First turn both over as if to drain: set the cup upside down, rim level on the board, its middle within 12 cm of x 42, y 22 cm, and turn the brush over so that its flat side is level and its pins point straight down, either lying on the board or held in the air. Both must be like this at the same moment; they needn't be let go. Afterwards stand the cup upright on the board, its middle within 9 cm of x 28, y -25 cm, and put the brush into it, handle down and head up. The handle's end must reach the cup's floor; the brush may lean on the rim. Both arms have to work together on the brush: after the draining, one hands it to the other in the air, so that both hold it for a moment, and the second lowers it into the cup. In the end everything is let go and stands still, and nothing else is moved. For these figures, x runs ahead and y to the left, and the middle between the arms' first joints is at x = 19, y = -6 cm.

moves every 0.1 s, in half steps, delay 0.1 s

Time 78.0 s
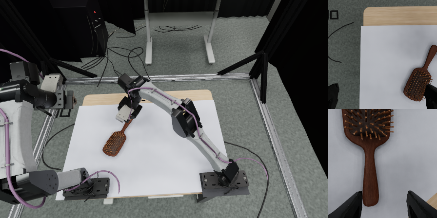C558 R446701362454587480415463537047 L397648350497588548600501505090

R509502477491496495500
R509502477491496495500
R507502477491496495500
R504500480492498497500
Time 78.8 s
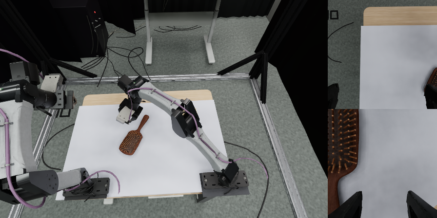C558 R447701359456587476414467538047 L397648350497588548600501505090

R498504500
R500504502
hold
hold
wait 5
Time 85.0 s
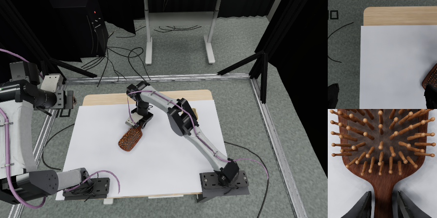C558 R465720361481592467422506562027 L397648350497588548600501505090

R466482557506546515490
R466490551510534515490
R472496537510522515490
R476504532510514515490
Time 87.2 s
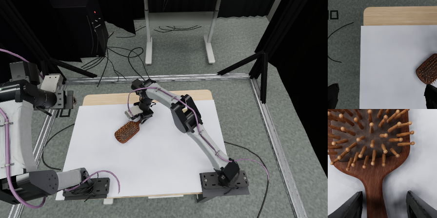C558 R462720369463588471438500578046 L397648350497588548600501505090

R495478493465496546500
R488482483465496546500
R483490474470494539500
R481496470473494529500
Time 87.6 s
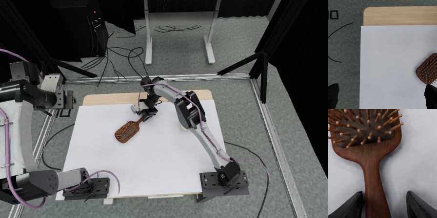C558 R464720372448576462440499580046 L397648350497588548600501505090

R481496470479494522500
R485498472484494514500
R489498475489494509500
R492498477491494507500
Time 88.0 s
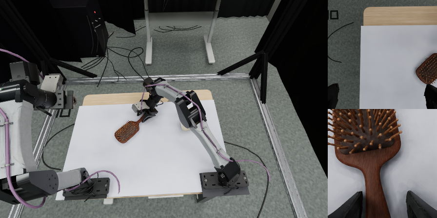C558 R462720371443570458440499580046 L397648350497588548600501505090

R492498479491494505500
R492498479491494505500
R494498481494496503500
R498498486496496502500
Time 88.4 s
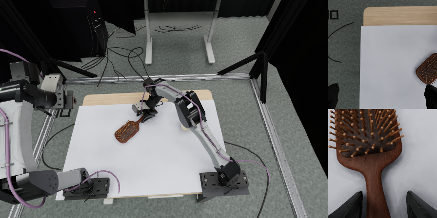C558 R462720370441568455439499579046 L397648350497588548600501505090

R499498488
R499498490
R501498494
hold
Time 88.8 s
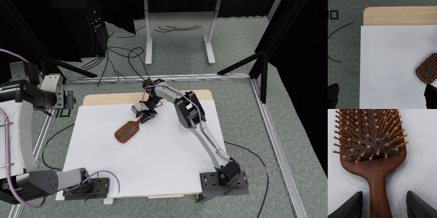C558 R461720368442567454437500578046 L397648350497588548600501505090

hold
R504498502
R504498502
R504498502
R504498502
R504498502
R504498502
R504500502
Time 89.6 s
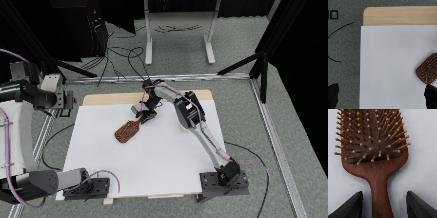C558 R461720368442567453437500578046 L397648350497588548600501505090

R504500504
R502498502
R504500502
R502500502
R502498502500500498460
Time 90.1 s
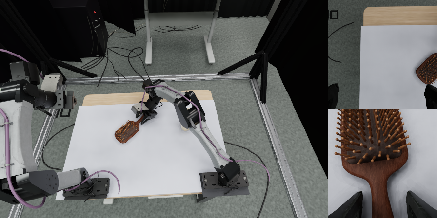C558 R461720368442566453437500578046 L397648350497588548600501505090

R502498502500500498460
R500498504500502498473
R500498504502500500475
R500498504502500500475
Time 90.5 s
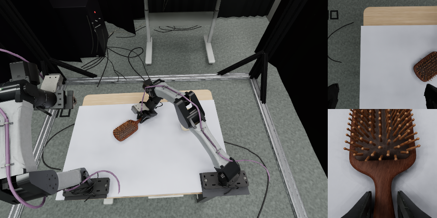C558 R461720367442566453438501578027 L397648350497588548600501505090

R500498504502500500475
R500498504
R500498504
R500498504
R498498504
R498498504
hold
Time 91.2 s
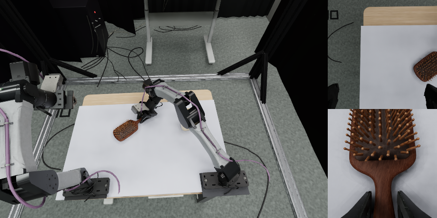C558 R461720368442567453437501578026 L397648350497588548600501505090

R500480500500500500490
R500462496496500500490
R504428504502502502490
R504398515505504509490
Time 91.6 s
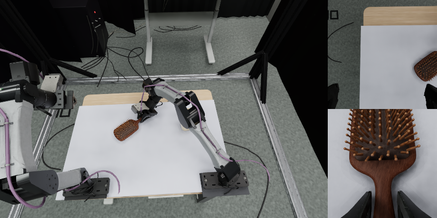C558 R463718368445570454437502578026 L397648350497588548600501505090

R516378558527510529490
R527356604551514548490
R532346626566516558490
R527350634576514563490
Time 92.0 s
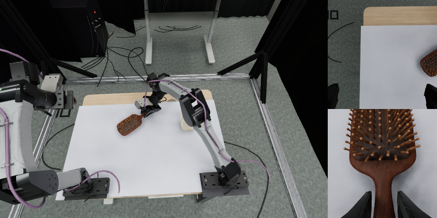C558 R471708378438572469444488582026 L397648350497588548600501505090

R513364622578508559490
R502376609578502555490
R493370602581498551490
R493356602583498549490
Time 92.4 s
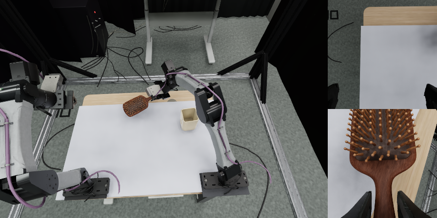C558 R477699396425566496455454576026 L397648350497588548600501505090

R495338602587498550490
R497326600591498548490
R500316593593496547490
R501310585594494543490
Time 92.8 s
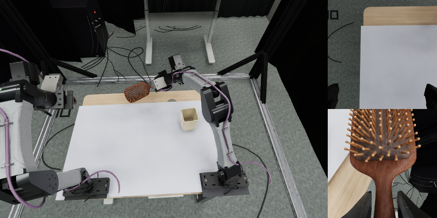C558 R480687412417553520466425557026 L397648350497588548600501505090

R500304574596494541490 L531502509509510495500
R503296565596494539490 L563504517515522492500
R504286553599494537490 L606508526524536485500
R507280543601494535490 L635504531532544479500
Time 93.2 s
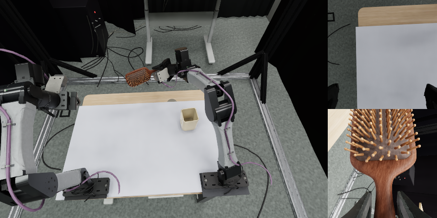C558 R483673425413534537477407529026 L404650351504586550600499495090

R510272533603494534490 L653504533537550476500
R513264524607494534490 L659506536539552472500
R517260514609494532490 L661506538539552472500
R520268502609496530490 L663506540540552470500
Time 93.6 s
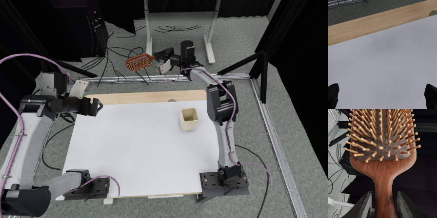C558 R485654433412509547486401494026 L428656353528578556594491466090

R522286486606496528490 L665502540542554468500
R521306476604496526490 L665500538542554466500
R522326466600496523490 L665502536542554466500
R525340456600498521490 L667506535542556466500
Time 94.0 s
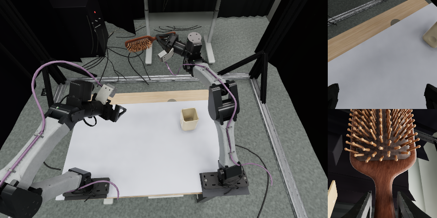C558 R489630436414481547496410456026 L453663356553566553578487439090

R528350443599500519490 L666512530540556468500
R532352431600500519490 L666510528542556468500
R533358417600500519490 L664510524544558467500
R534366409602502519490 L663512520544560467500
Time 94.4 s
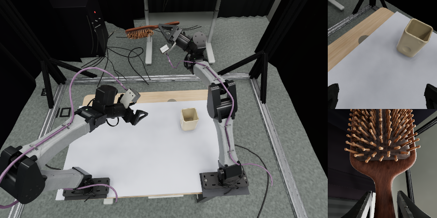C558 R493615433417459538500432427026 L478673358573553542557486419090

R535384399599502519490 L657518515542560468500
R536400395599504519490 L656522509540560468500
R534418393591504518490 L646518512538554470500
R534432395587504518490 L639508517536548470500
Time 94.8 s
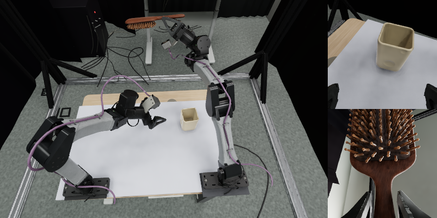C558 R497603425422441521503464407026 L500687359587544523531489406090

R526452406573502512490 L619498517529534475500
R519468416564502507490 L603500511522522482500
R511480435546502503490 L566488503515512488500
R508484451534502502490 L538482502513508489500
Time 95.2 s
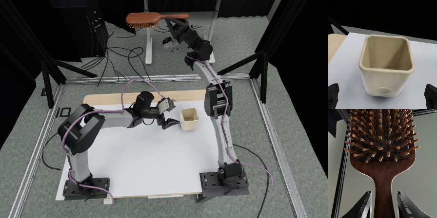C558 R500599417425434505503488401026 L516692361592537514518494402090

R506486462524502501490 L517478508511504491500
R506486468520500500490 L513480509509502493500
R505488472518500500490 L511482509509502495500
R505488474518500502490 L511484509507502495500
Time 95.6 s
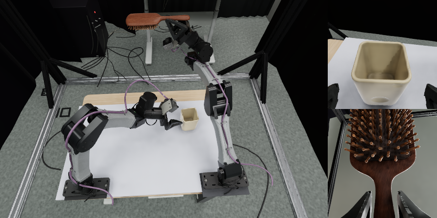C558 R500598414425434502503493400026 L517691361593535514517496402090

R504490478514502502490 L509488507507502495500
R504494486508502501490 L506496505
R501498494
hold
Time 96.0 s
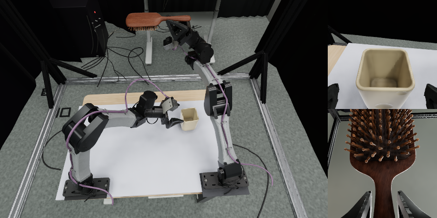C558 R500597412425434498503499400026 L518690362593533515517498401090

R500496500
R500494498
R502492496
R502492496
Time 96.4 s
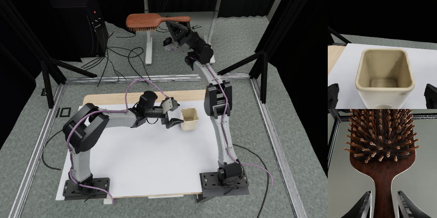C558 R500599413425434499502498400026 L518690362593532515516498401090

R503486494
R503482490
R503482490
R503482492 L504506498
R503486492 L510514499500498500500
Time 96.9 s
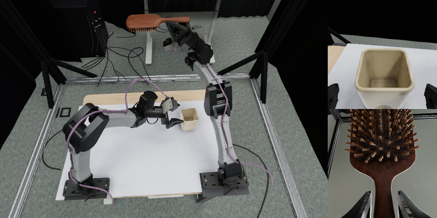C558 R500598413425434499502498400026 L518690362594532514516498401090

R502490496 L514522500
R500494498 L516528500
R500496498 L518528502
L517524506
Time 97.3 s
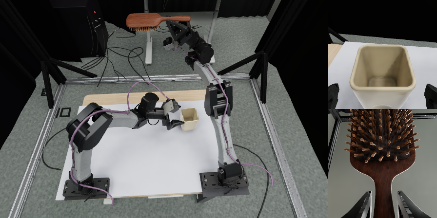C558 R500597412425434499502499400026 L520694361594533513515498401090

L517524508
L519526508
L521534508
L525542507
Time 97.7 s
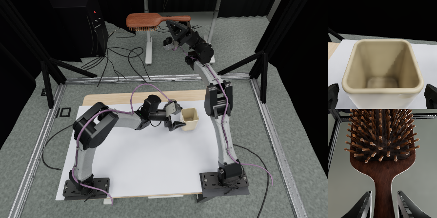C558 R500597412425434499502499400026 L523699362594532513514499401090

L525546507
L524546505
L515528506
L508510505
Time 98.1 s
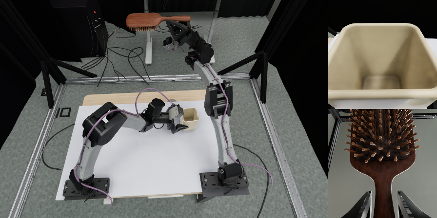C558 R500597412425434499502499400026 L526707362593533513514499401090

L503496506
L503494506
L504496504
L502498504
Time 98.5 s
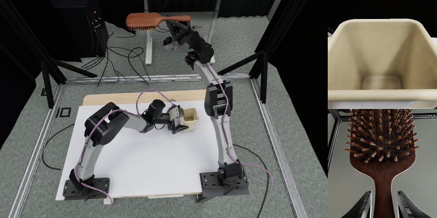C558 R500597412425434499502499400026 L526707362594532514515499401090

hold
hold
hold
hold
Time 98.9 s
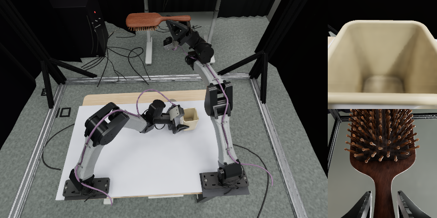C558 R500597412425434499502499400026 L527707363593532515517499401090

hold
L500500498500502502476
L500500498500502502476
L500500500500500502486
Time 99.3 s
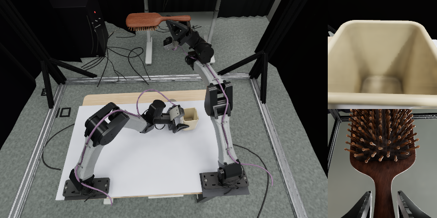C558 R500597412425434499502499400026 L527707362593532515517498401080

L498500500500500502487
L498500500500500502487
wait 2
L492476499501498506490
L484450498503496510490
L457436489496486532490
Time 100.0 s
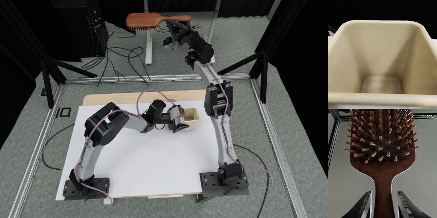C558 R500597412425434499502499400026 L526706362592536515517498402080

L436424483495478548490
L417426471491474561490
L410438462491476567490
L406458455484476571490
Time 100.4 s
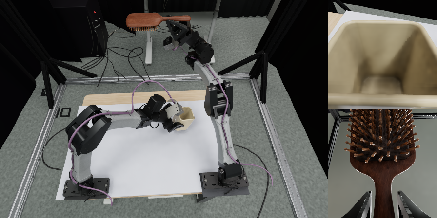C558 R500597412425434499502499400026 L515699358575563522530497405080

L402472455478474574490
L395480452474472576490
L391478450470470575490
L389478445468468573490
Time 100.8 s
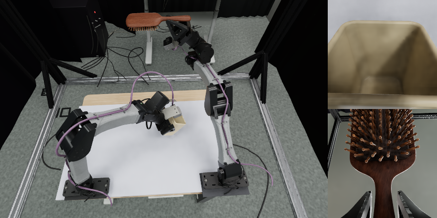C558 R500597412425434499502499400026 L501698351541589518541499409080

L388484441464468572490
L386502437459468576490
L383518431453468579490
L385526431449468579490
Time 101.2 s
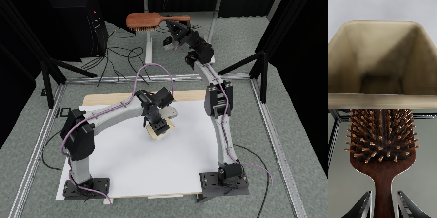C558 R500597412425434499502499400026 L489695344508600505553500415080

L389522431449470575490
L404522441457474562490
L415522448462478552490
L438524463474484537490
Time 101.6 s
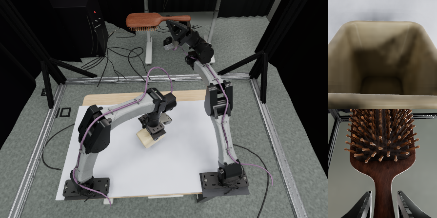C558 R500597412425434499502499400026 L478701337480597485561500421080

L456528477483488524490
L468524484490492517490
L470524483492494513490
L470526483491494513490
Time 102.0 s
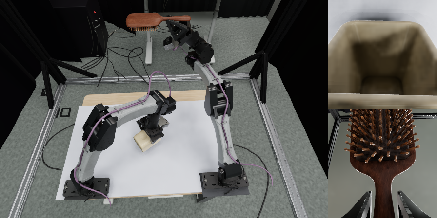C558 R500597412425434499502499400026 L477705336476595481563500422080

L472526485491494513490
L477518489493494511490
L479514492495494509490
L477512489493494509514
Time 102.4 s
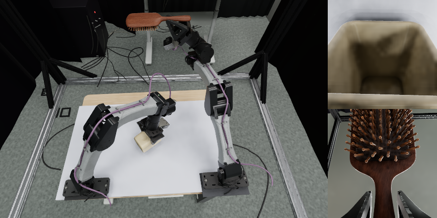C558 R500597412425434499502499400026 L477707337477596482563500422080

L475510489491492509510
L483510494502492496509
L494514503514492481500
L499508506530494463500
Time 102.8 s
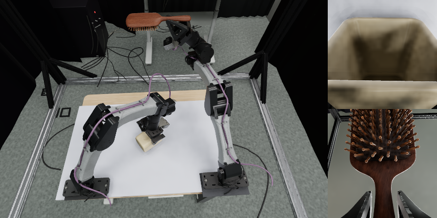C558 R500597412425434499502499400026 L476710336479596483563501423088

L510492515544494447500
L516482520553494437500
L521482525558494432500
L521488525558494432500
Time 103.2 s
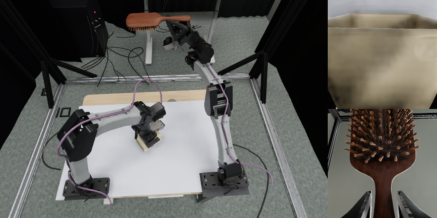C558 R500597412425434499502499400026 L474708335505600505564501423088

L522490523556494430500
L523484525558496430500
L525478527558496428500
L525472527561496426500
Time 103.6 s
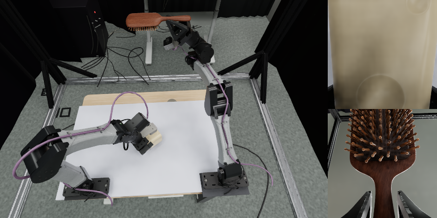C558 R500597412425434499502499400026 L472710333533590529564501423088

L525468525561496424500
L523462525559496426500
L525452525558498428500
L520462520547498441500
